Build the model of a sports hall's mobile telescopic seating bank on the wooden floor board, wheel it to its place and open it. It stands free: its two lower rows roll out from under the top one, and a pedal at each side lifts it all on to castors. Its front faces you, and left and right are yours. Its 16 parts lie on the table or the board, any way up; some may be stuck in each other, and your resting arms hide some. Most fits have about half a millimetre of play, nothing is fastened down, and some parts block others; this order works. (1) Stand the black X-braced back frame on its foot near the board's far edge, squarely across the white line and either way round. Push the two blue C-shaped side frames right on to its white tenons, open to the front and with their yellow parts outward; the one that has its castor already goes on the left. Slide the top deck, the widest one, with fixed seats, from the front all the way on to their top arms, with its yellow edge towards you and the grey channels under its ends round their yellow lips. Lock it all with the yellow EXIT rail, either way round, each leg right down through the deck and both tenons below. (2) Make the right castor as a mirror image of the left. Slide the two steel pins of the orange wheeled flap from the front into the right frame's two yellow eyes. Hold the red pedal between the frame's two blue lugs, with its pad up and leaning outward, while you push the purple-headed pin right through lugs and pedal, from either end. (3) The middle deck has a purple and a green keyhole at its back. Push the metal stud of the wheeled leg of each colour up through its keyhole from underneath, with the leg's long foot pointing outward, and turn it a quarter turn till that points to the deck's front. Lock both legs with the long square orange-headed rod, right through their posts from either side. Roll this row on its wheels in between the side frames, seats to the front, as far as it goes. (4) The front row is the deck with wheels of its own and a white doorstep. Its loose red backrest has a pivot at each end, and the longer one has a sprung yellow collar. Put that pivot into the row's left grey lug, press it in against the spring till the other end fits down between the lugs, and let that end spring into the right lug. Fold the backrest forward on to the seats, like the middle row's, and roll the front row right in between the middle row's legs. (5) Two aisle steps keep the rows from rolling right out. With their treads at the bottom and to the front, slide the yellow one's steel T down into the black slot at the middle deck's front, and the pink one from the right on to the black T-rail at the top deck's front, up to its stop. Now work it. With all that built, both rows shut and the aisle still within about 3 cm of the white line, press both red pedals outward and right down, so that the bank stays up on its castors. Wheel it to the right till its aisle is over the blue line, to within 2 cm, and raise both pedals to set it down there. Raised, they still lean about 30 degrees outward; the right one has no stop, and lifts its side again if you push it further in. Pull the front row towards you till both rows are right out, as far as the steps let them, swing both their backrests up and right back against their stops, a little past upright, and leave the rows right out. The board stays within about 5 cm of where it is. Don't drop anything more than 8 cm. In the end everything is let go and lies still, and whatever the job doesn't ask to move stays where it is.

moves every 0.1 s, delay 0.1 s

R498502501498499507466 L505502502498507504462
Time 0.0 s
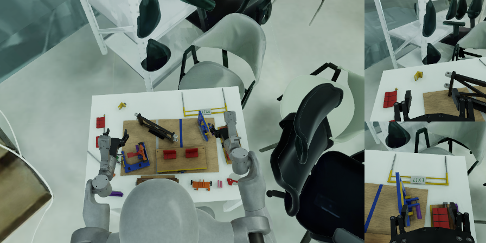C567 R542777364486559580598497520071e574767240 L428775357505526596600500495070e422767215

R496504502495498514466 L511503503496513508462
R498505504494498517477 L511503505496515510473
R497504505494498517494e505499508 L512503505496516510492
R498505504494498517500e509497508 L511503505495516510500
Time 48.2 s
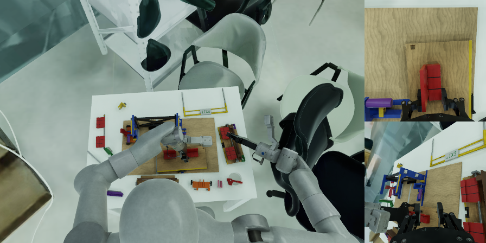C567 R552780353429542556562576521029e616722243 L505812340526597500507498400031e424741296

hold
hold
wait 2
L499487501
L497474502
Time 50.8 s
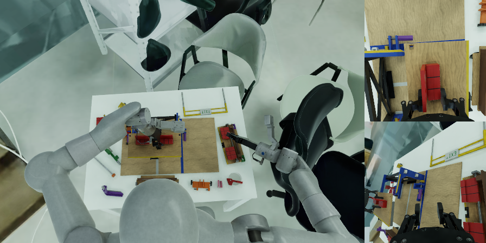C567 R552780353429542556562576521029e616722243 L476784346526597500502500400029e398710298

L498499501
L500498501
hold
hold
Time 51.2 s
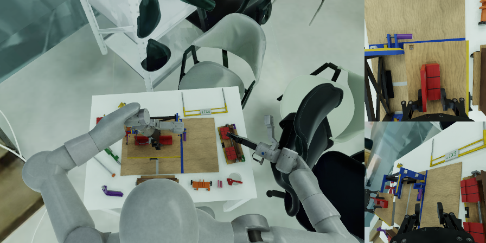C567 R552780353429542556562576521029e616722243 L475784346525597501502500400029e398708298

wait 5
L501500499496499500490
L502501498493499500490
L503503499492498501490
L503503498492498501490
L502502499495499501490
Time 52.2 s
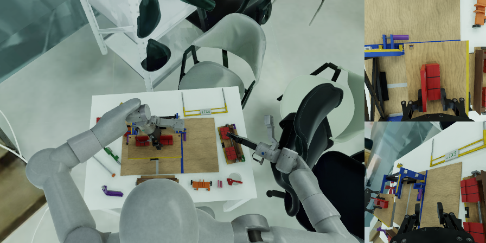C567 R552780353429542556562576521029e616722243 L476784345526596492504491400029e401707300

Le504493503
Le501493501
hold
hold
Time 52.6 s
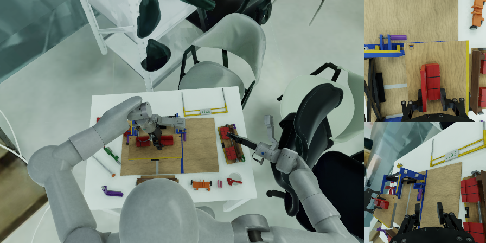C567 R552780353429542556562576521029e616722243 L477784345525596489504488401029e403706301

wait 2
L500500503
L500501506
L500501505
L499501505
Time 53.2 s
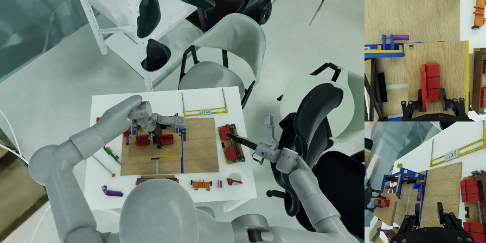C567 R552780353429542556562576521029e616722243 L477785347525596489504488401029e404705302

L499500506
L499500504e503490502
L500500504e503489502
L498500508
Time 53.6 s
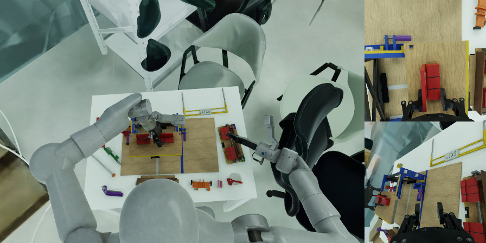C567 R552780353429542556562576521029e616722243 L477785349526596489504487401029e405704302

L499500506
L500500504
L500500506
L500500505
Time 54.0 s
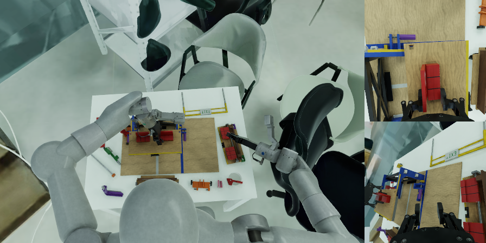C567 R552780353429542556562576521029e616722243 L476785351525596489504488401029e407702303

L499500505e503492502
L499500505e504491502
L498500507
L499500506
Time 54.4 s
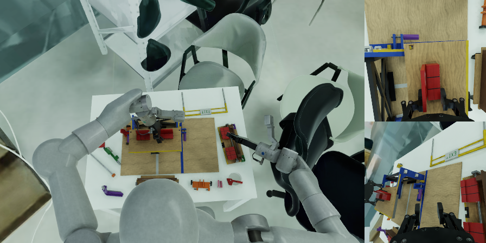C567 R552780353429542556562576521029e616722243 L476784353525596489504488401029e409701304

L500500506
L500500504
L500500504
L499500506e505493502
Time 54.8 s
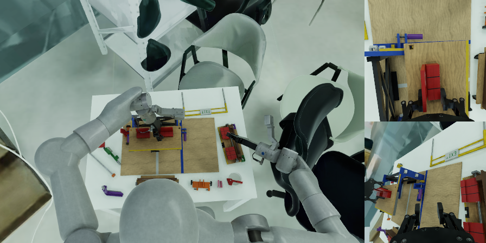C567 R552780353429542556562576521029e616722243 L476784355525596489504488401029e410700305

L499500505e505492502
L498500507
L499500507
L500500505
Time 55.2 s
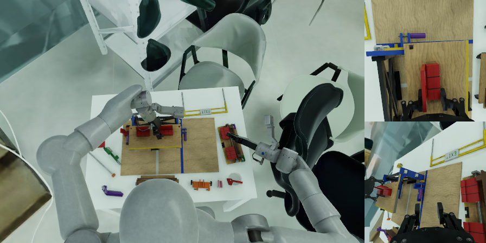C567 R552780353429542556562576521029e616722243 L476784358525596489504488401028e412699306

hold
hold
hold
hold
R486498497499500503470
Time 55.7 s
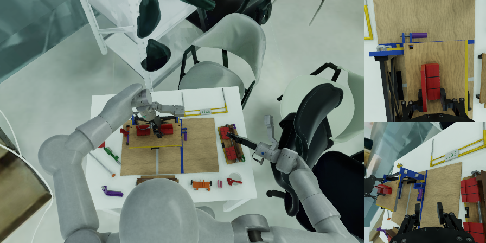C567 R552780353429542556562576521029e616723243 L476784359525596489504488401028e413699306

R471496493497500506470
R463494491496499507482 L501500500
R463494492497499507500
R463493493497500507500
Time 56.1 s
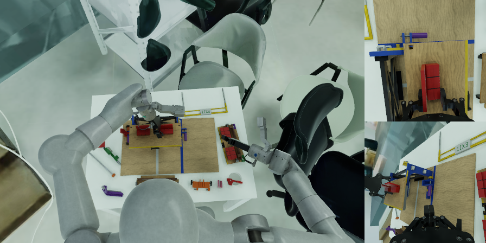C567 R541779350426540554556581517000e615726242 L476784359525596489504488401028e413699306

R462493493497500507500
R462492493497499507500 Le502492500
R463493493497500507500e488523498 Le503491501
R463493493497500507500e486524497
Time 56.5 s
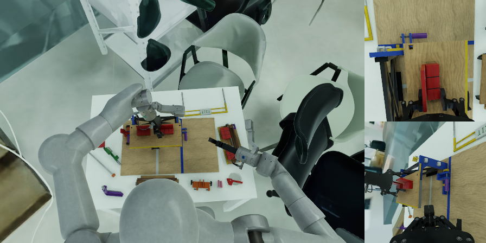C567 R525777346423536552549587512000e611734242 L476784358525596489504488401028e414698306

R462492491496499508500
R463492492497499508500
R463492493497500508500
R463493493496500508500
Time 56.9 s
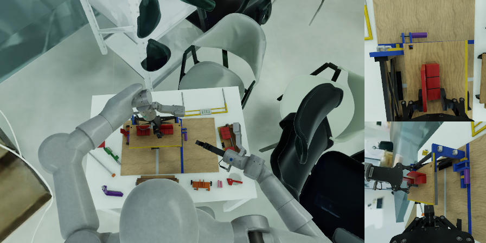C567 R511776342419531550539592507000e606742242 L476784358525596489504488401028e414697306

R462493492497500507500
R463494493497500507500 Le502493500
R463499492497499507500 Le502492500
R463503493497500507500
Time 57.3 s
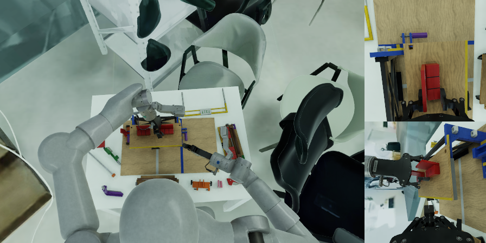C567 R498774339417527548532595503000e600749242 L476784359525596489504488401028e415696306

R464506493496500507500e473524498
R466510493496500507500e473522497
R468515494497500507500
R471517494497500506500
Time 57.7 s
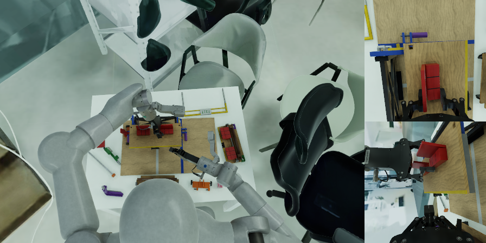C567 R482779335414521547522597497000e590758241 L476784359525596489504488401028e415695306

R481511497498500504500
R486509498498500503500
R487510499498500502500
R487510498499500502500 Le502494500
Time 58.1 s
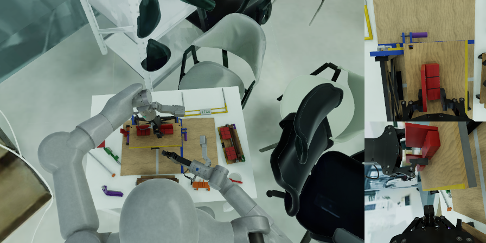C567 R475784333413519546518598494000e584761241 L476784359525596489504488401028e415694306

R489508499499500502500 Le503493500
R491507499499500502500
R493505499
R494505499499500501500
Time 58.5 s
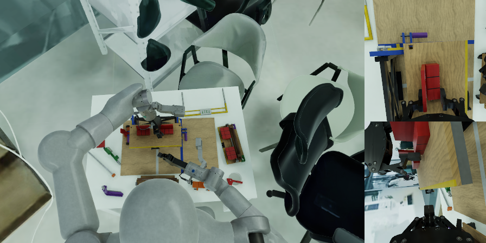C567 R472787332412517545516599493000e581763241 L476784359525596489504488401028e416693307

R494504499
R494504500500500502500
R494504500
R497504500
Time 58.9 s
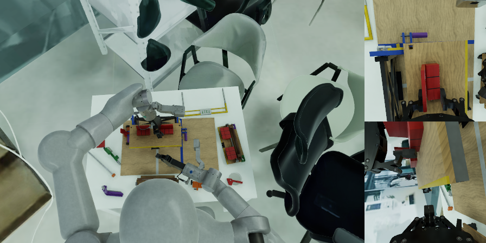C567 R470788332412516545514599492000e580764241 L476784359525596489504488401028e416693307

hold
hold
hold
L500500500500500500515
L500500500500500500515
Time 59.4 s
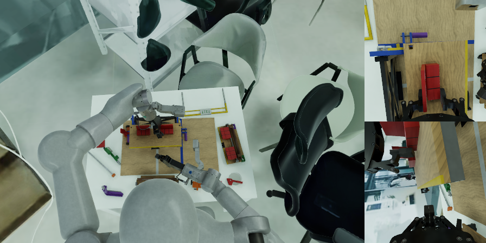C567 R469789332412516545514599492000e579764241 L476784359525596489504488401028e416693307

L500500500500500500513
hold
hold
hold
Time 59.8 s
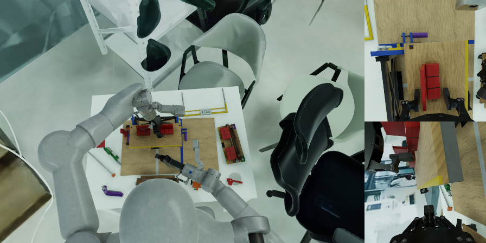C567 R469789332412516545514599493000e579764241 L476784359525596489504488401041e416692306

hold
L497491501
L495482502
L493476504
L493477503
R496500505 L496486502
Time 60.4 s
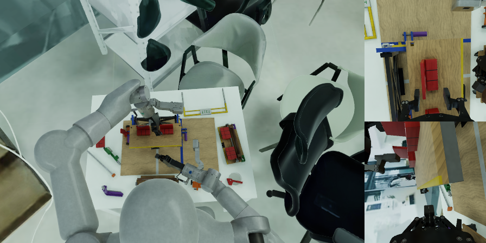C567 R469789332412516545514599493000e579765242 L474777360525596489504488401041e415690306

R493501509499501500500 L498495501
R492500512
R492500512
R495500515 Le502493499
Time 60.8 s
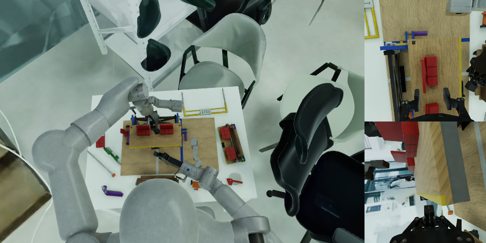C567 R467789335413516546514599492000e576766244 L474775360525596489504488401041e414688305

R497499516 Le503492499
R499499518
R500498518
R501498520
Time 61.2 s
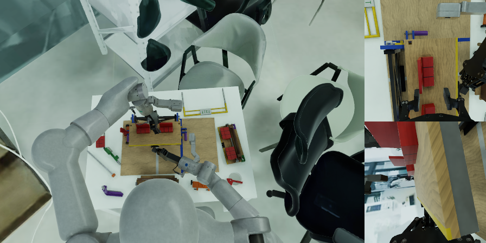C567 R465790340412516544514599491000e573767249 L473775361525596490505489401043e415686305

R503498521 L501500496
R505497520 L502501494
R507496520501503500500 L502501493
R507495520501503500500 L501502492
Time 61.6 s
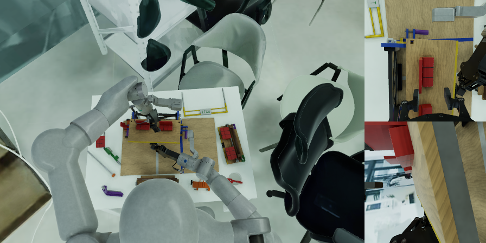C567 R464791343411517543514599491000e572767252 L474774362525596492505490401044e415686305

R507495521502503500500 L501503492
R507494520502504500500 L500503492e504494500
R508493521502504500500 L500504491e504494500
R508493521502504501500 L498504492
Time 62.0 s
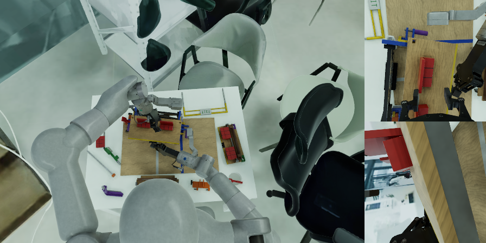C567 R463791345411517542515598491000e571767254 L474774362526596492505490401044e416685305

R508493518502504501500 L499505492
R508493516501504500500 L499505491
R508493514501503500500 L499505491
R508493514502503501500 L499505491
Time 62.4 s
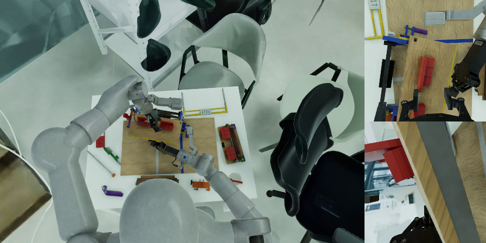C567 R463791347411518542515598490000e570767255 L474774362526596492505491401044e416684305

R508493514502503501500 L499505491
R508493513502504500500 L499505491
R508494513502504500500 L499505491
R508494513501504500500 L499505491
